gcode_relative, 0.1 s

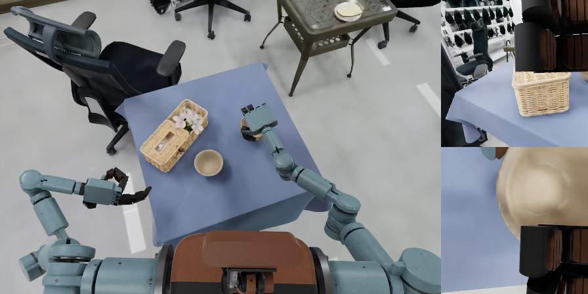R 604 -88 90, -9 -20 -97, -99 9 8, 106, tips -69 -54 118, -108 -176 112, -83 -189 108, -14 -82 62, 6 -92 53. L 354 419 140, 92 1 -39, 1 -100 0, 147, tips -81 47 121, -118 210 87, -92 222 82, -12 83 61, 8 92 53. Camera -20 55 1185, 44 0 -90, 1 -100 1

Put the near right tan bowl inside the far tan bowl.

T1 G91 G1 X-0.2 Y0.1 Z-7.8 A0.0 B0.0 C0.0 S79.6
